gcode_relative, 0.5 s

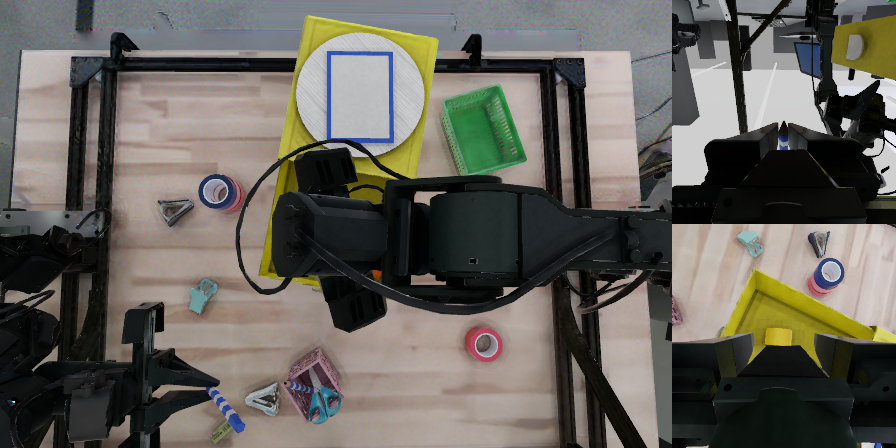R 18 26 250, 3 48 -88, 96 23 16, 57. L -156 147 253, -1 -100 0, 100 -1 -1, 9. Camera 1 3 699, 8 -2 -100, 0 -100 2

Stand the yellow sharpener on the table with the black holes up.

T1 G91 G1 X5.3 Y-7.5 Z-0.1 A-2.4 B5.1 C-3.5 S57.6
T2 G91 G1 X0.0 Y0.0 Z0.0 A0.0 B0.0 C0.0 S0.0
